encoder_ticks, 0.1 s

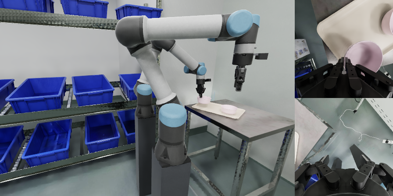R joints -204 -118 117 -90 -90 18, 327 -249 304, 1 0 -100, -67 -74 -1, 85. L joints -181 -71 106 -125 -102 2, 556 325 96, -2 -20 -98, -5 -98 20, 5. Camera -254 -767 445, 25 93 -28, 97 -26 0
-275,709,3376,1026,1027,2249,85,-10,1242,3258,629,892,2073,5

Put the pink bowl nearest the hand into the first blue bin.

-275,709,3376,1026,1027,2249,85,-8,1225,3253,649,894,2075,0
